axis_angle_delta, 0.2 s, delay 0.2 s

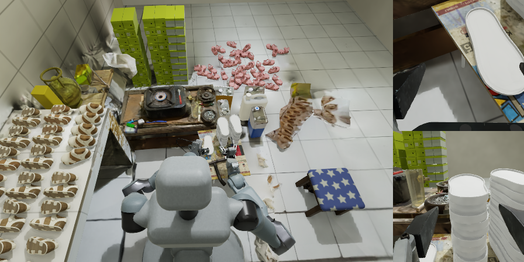R 525 -228 423, 99 11 3, 11 -99 1, 70. L 521 -61 329, 69 -22 -69, -30 -95 0, 100. Camera -166 -37 1580, 55 0 -84, -2 -100 -1

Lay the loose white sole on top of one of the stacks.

right position: -1.0 -0.2 0.3; rotation: -0.17 -0.52 -0.84 0.2; gripper: 7.0
left position: 0.0 0.0 0.0; rotation: 0.78 -0.62 0.08 0.1; gripper: 9.9
